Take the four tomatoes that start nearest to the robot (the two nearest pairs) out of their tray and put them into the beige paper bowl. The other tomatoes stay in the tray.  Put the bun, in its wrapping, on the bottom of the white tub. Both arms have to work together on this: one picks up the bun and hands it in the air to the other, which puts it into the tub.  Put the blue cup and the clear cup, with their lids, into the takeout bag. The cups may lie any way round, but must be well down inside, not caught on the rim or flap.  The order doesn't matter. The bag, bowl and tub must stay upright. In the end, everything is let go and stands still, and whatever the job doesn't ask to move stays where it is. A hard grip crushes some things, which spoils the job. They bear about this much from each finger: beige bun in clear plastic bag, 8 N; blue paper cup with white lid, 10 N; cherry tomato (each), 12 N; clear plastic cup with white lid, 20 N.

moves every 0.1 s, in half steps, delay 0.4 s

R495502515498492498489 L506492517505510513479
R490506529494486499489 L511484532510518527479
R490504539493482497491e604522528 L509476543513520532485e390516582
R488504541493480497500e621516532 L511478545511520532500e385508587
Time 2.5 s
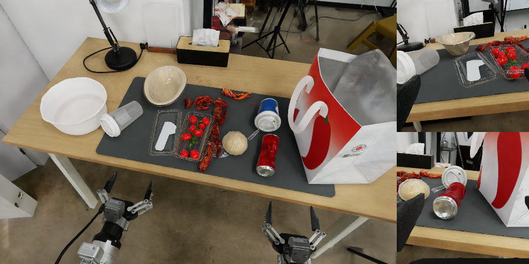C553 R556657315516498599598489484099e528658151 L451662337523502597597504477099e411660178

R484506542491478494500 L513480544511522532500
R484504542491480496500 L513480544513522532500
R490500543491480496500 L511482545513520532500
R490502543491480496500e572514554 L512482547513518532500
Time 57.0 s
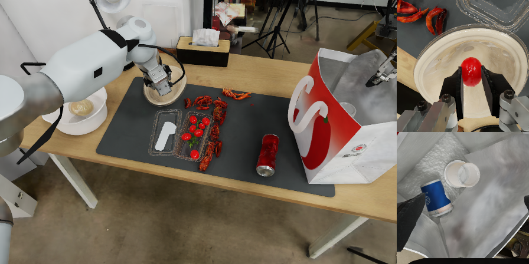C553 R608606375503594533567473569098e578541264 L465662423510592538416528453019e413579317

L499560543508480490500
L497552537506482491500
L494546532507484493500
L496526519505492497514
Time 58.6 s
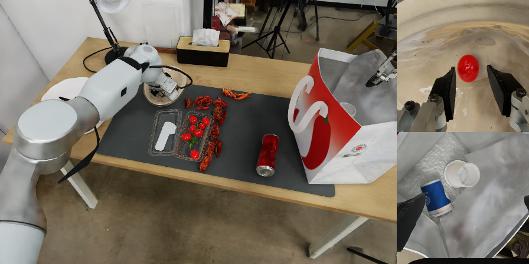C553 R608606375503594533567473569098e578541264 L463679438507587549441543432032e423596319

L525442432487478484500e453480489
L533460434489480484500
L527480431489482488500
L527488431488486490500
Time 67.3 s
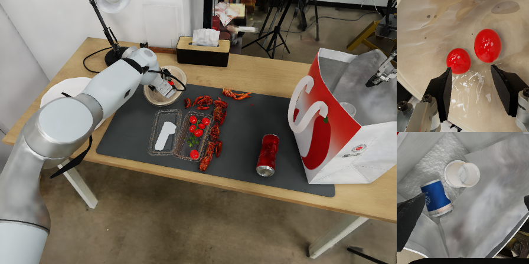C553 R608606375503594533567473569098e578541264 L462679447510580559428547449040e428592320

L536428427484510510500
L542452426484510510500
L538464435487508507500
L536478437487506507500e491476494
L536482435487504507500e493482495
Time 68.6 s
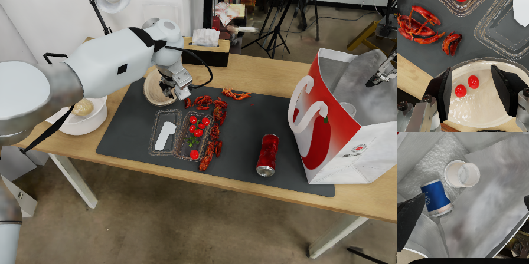C553 R608606375503594533567473569098e578541264 L477660413502594535418521447040e423569316

L538520437489504504500
L526512458493504504500
L522510467495502503500
L516510468
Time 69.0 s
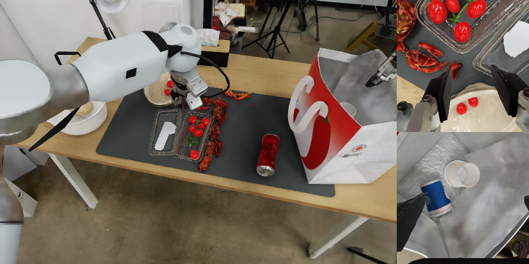C553 R608606375503594533567473569098e578541264 L485660401499596529416515448040e425568316

L522510467496502503500
L517506472496504501500
L514504479496502501500
L511504483
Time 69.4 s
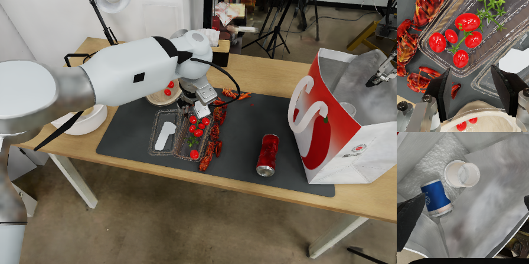C553 R608606375503594533567473569098e578541264 L490663393497597524415510448040e427568316

L511504485498502502500
L511504483
L509504482496502501500
L509504484
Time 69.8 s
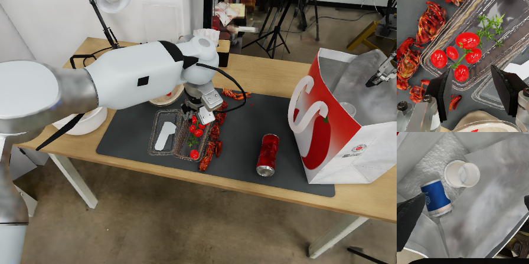C553 R608606375503594533567473569098e578541264 L493664388497597522415509449040e428568316

L506502491
L503502493
L501502496
L502502498
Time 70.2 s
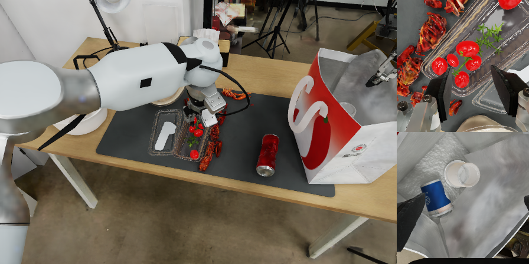C553 R608606375503594533567473569098e578541264 L494664386496598521414507449040e429568316

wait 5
L501528504498508502500
L500554510499516504500
L497574513499512504500
L493576516
L495558513
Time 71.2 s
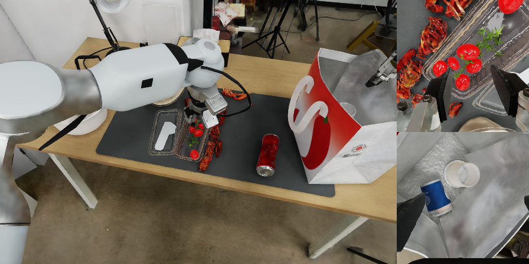C553 R608606375503594533567473569098e578541264 L495665385496598520413507451040e430569316

L494540509500500502495e498540509
L498528509500500500495e495536507
L500520500500500498495
L496508503500500500495
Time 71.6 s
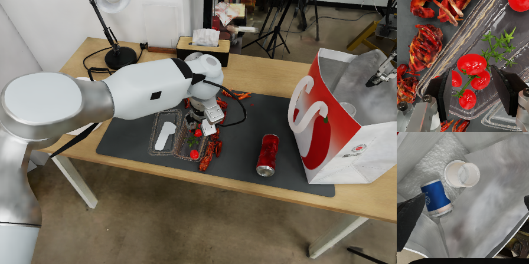C553 R608606375503594533567473569098e578541264 L495678388496598520410505456040e432575318

L498500502500500500495
L498500502500500500495
L498502500500500500495
L500502500500500500495
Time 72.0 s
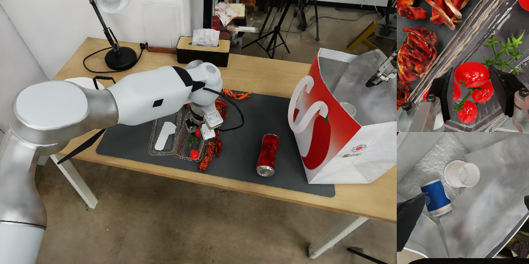C553 R608606375503594533567473569098e578541264 L495683389495598520410505457035e433581319

L500500500500500500495
L500500500500500500495
L500500500500500500495
L500478498500500500508
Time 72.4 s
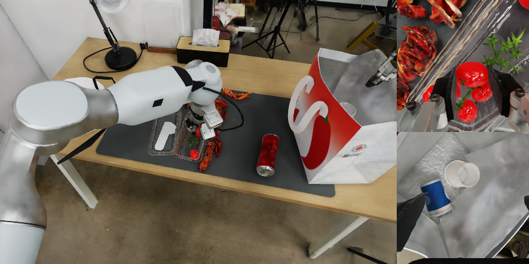C553 R608606375503594533567473569098e578541264 L495683389495598520410505457031e432581319

L499456496
L502428498
L504416497
L504446499
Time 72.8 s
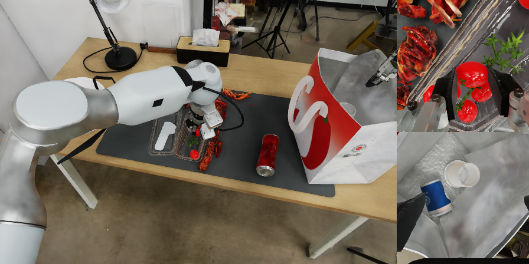C553 R608606375503594533567473569098e578541264 L495683389495598520410504457030e432580319

L502478502
hold
hold
hold
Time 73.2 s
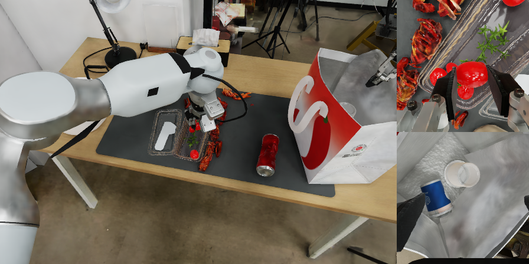C553 R608606375503594533567473569098e578541264 L495671388495598520410504457030e431575318

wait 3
L482488524504492497500
L467478546509486492500
L460470561510482490500
L460470561511482492500
L463472561512482491500
L462472561512482491500
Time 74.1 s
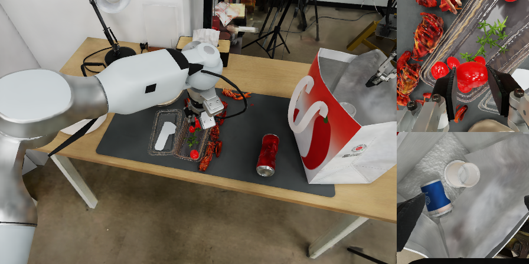C553 R608606375503594533567473569098e578541264 L493669390496598521411506454030e429574317

L462474561511480492500
L462476563511480492500
L460482563512480489500
L458488564512480489500e480522502
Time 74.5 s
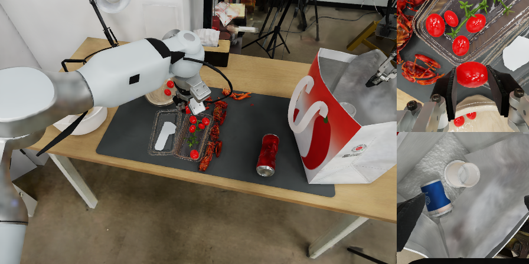C553 R608606375503594533567473569098e578541264 L485664401499596528418515445030e424573317

L460496561512480489500
L463502561512480487500
L462512561512480489500
L460516563512478491500
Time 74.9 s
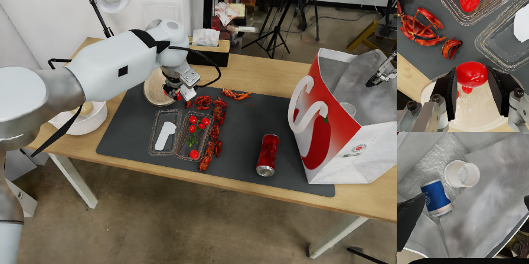C553 R608606375503594533567473569098e578541264 L477659413500594535427525436030e421574317

L463526561512480491500
L467530560512482491500
L470540553511484492500
L472544551511484492500
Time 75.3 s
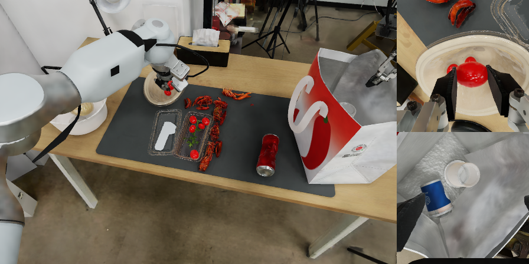C553 R608606375503594533567473569098e578541264 L469660425502590543439536429030e419579318

L475550548510486490500
L479554545510488490500
L481552535509490494500
L487548527507492494500
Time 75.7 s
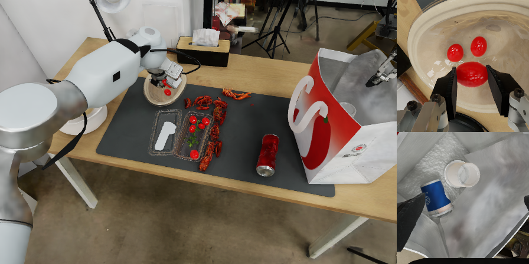C553 R608606375503594533567473569098e578541264 L463666436502586551451545426030e421586319

L497528515504496497514
L497510507502498500510
L501498504500500500506
hold
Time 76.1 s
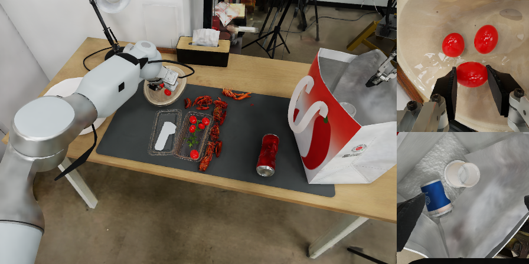C553 R608606375503594533567473569098e578541264 L458676444502582557459553426030e424595320

Le496508499
Le494508499
L508478472492510500500
L508450449484522503500
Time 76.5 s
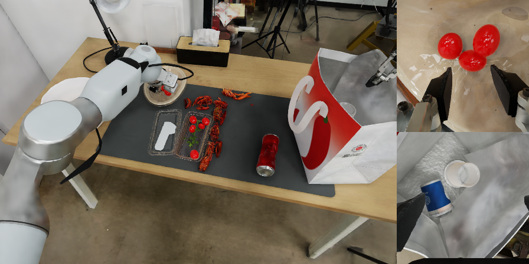C553 R608606375503594533567473569098e578541264 L458678446502582557460553425040e426597320

L522420438484530503495
L536418427485534505495
L536438429487532507495
L530450439491528506495
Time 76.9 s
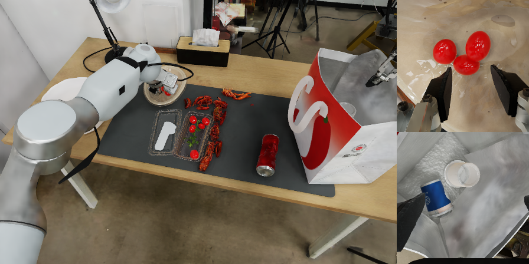C553 R608606375503594533567473569098e578541264 L458677441504585553456549425040e423596319

L528466439491526506500
L526470439491526506500
L530478439493526506500
L528482439493524506500e472496492
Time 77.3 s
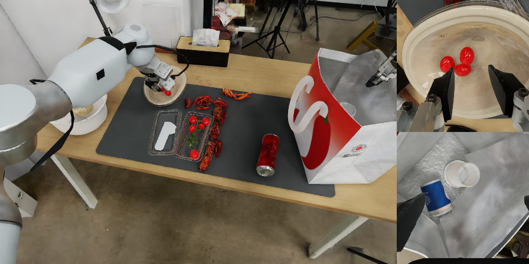C553 R608606375503594533567473569098e578541264 L463664428512590542440540431034e413584317

L528488437493524506500e474500493
L534490438495524503500
L529496435495526503500
L531494434495526503500
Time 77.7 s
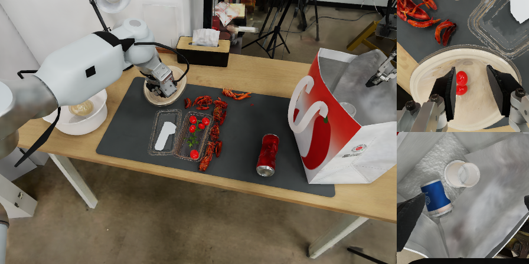C553 R608606375503594533567473569098e578541264 L468661415514593532427532439032e408580315

L526494439495524503500
L531494441497526505500
L528496439497526505500
L529496441496524503500
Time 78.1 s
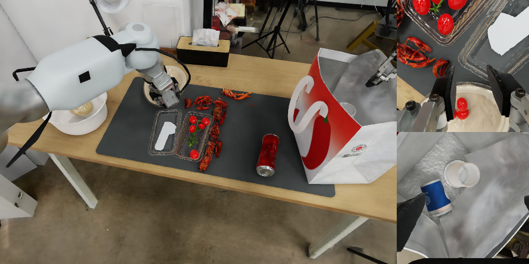C553 R608606375503594533567473569098e578541264 L474661401517596524417527450032e404579314

L525498442496524503500
L525498442496524503500
L526496446496524503500
L518492470500516502500
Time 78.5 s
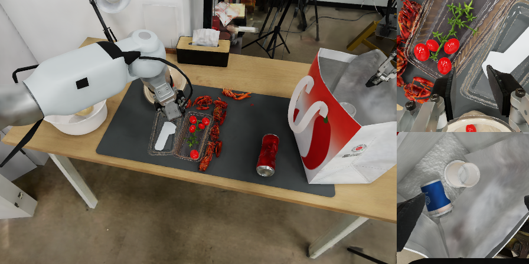C553 R608606375503594533567473569098e578541264 L479663388518597516410522464032e401578313

L514492479502512502500
L514492479500512502500
L514492479500512502500
L513492485502510502500
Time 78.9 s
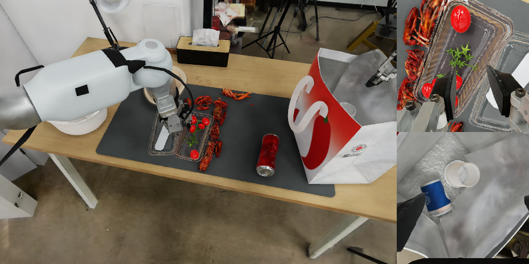C553 R608606375503594533567473569098e578541264 L483665375518598508405519476032e400577313

L514492487502510502500
L512490491502508502500e506484499
L511490494504508499500e506482499
L509490496504508501500
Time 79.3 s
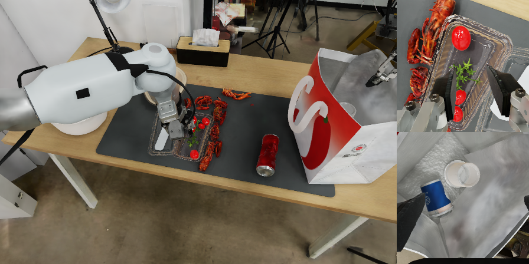C553 R608606375503594533567473569098e578541264 L485666370517598504403518482032e400577313

L507492494502506502500
L508492498502506502500
L507492503504506501500
L506490507
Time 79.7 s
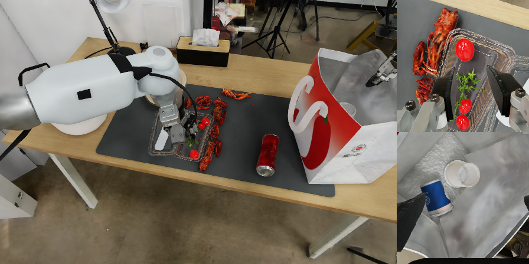C553 R608606375503594533567473569098e578541264 L487666366517598503403518486032e401575312

L504490507
L504490509
L504490509
L503492505
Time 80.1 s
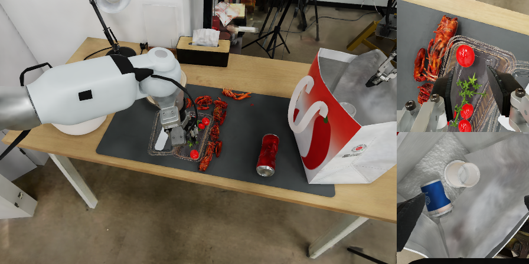C553 R608606375503594533567473569098e578541264 L488666365517599502402517488032e402575313

L503496504
hold
hold
hold
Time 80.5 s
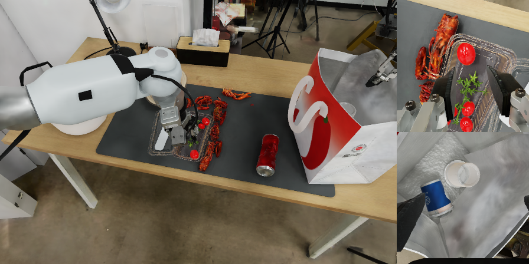C553 R608606375503594533567473569098e578541264 L488665365517599503402517489032e402575313

hold
L504528501502508500500
L508556500504516499500
L511574494500512500500
L509572494498506500500
L508556498
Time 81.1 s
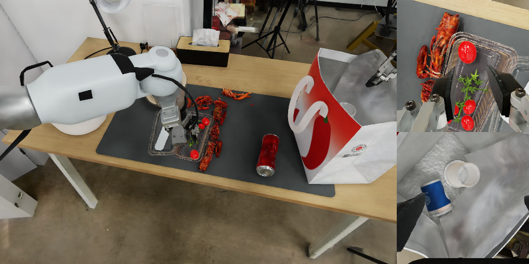C553 R608606375503594533567473569098e578541264 L488665366517598504402517491031e402575313

L504544501
L504530501
L504524499e505522503
L500514500498498500495e500518502
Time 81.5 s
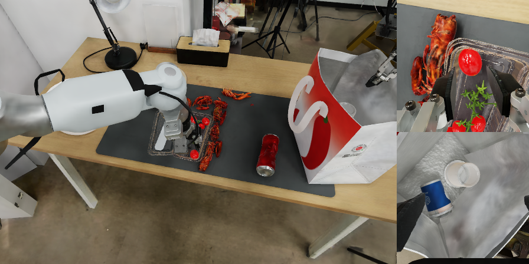C553 R608606375503594533567473569098e578541264 L491677366517598504402517499031e404580314

L500508498498498500495
L500502502500500500495
L500504500500500500495
L500504500500500500495
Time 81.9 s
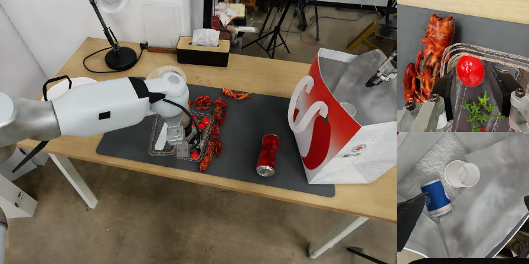C553 R608606375503594533567473569098e578541264 L492683366517598504401517499031e405584315

L500502500500500500495
L500502500500500500495
L500502500500500500495
L500502500500500500495
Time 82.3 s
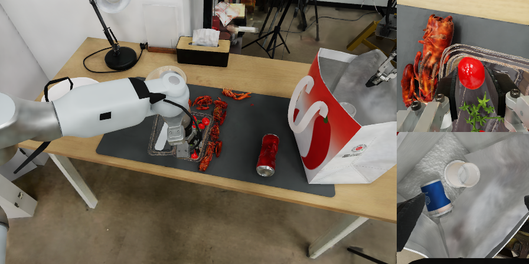C553 R608606375503594533567473569098e578541264 L491683366517599504401517499025e405585316

L500500500500500500508
hold
L498478498
L498456498
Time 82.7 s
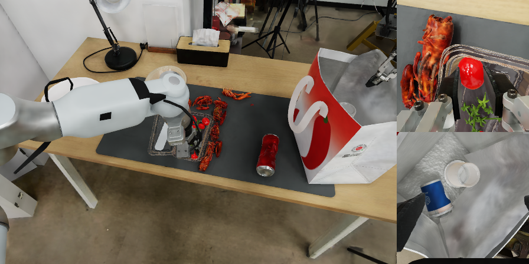C553 R608606375503594533567473569098e578541264 L491683366517599504401517499022e405585316

L496428503
L495416503
L496444503
L498478502
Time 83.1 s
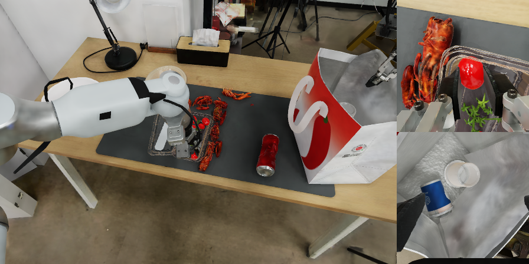C553 R608606375503594533567473569098e578541264 L491682366516599503401517498022e405584315

hold
hold
hold
hold
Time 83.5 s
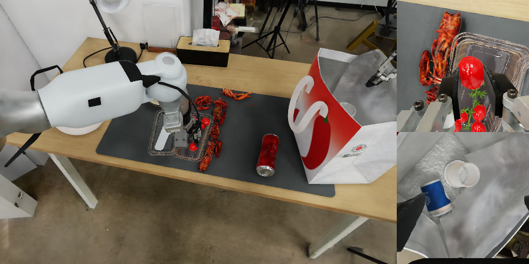C553 R608606375503594533567473569098e578541264 L491670366517598504401517498022e404578314

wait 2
L487490527502488500500
L476484554504478499500
L469480568506474499500
L469480568508474500500
L467480570508474500500
L469480568506474501500
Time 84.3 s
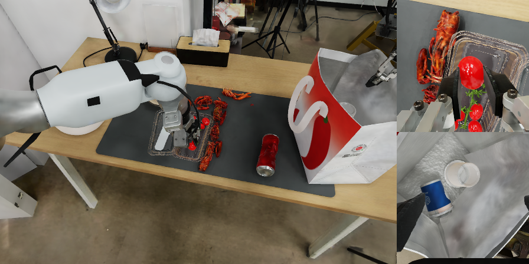C553 R608606375503594533567473569098e578541264 L489669368517598505402517494022e403578314

L471482567506474501500
L473482569508474500500
L471482567508474500500
L471484565508474500500
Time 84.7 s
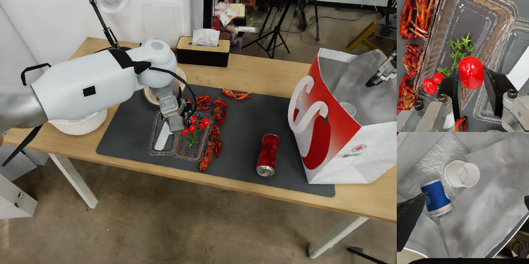C553 R608606375503594533567473569098e578541264 L483665381515598512404518477022e403578314

L471484567508474500500
L469488568510474500500
L469492568511472502500
L469500566509472502500
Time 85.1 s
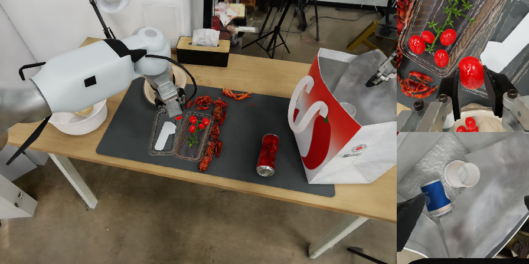C553 R608606375503594533567473569098e578541264 L477662394512597520410519461022e405577314

L473502567510474500500
L467508568510472500500
L469514568510472500500
L473524565512474500500
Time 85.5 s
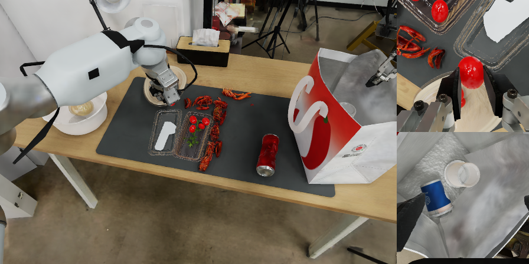C553 R608606375503594533567473569098e578541264 L471659407507596528419522446022e409578315

L470532561513474501500
L471544557512476500500
L478550553514476499500
L473552548512478500500
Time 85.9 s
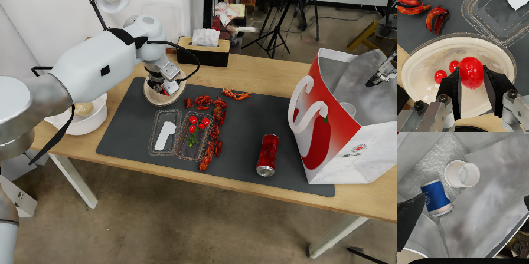C553 R608606375503594533567473569098e578541264 L465660420501593536430526434022e415581317

L479552547510482498500
L476552550512480498500
L479540537510484498500
L489520515504494499514
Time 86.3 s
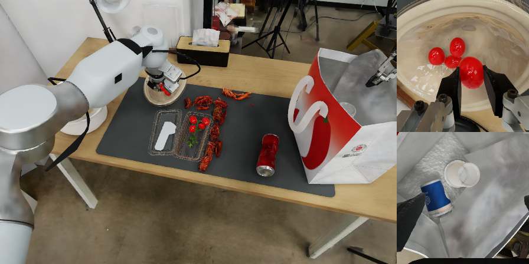C553 R608606375503594533567473569098e578541264 L460668431495590544442534426022e422587319

L497502505502498500510
L501498504500500500506
hold
hold
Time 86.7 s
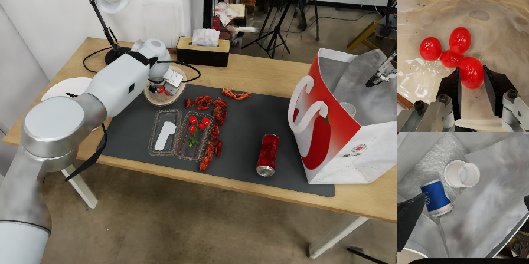C553 R608606375503594533567473569098e578541264 L456677438491587549451539422024e428595320

hold
L505470485
L508438472
L513402465502502500540
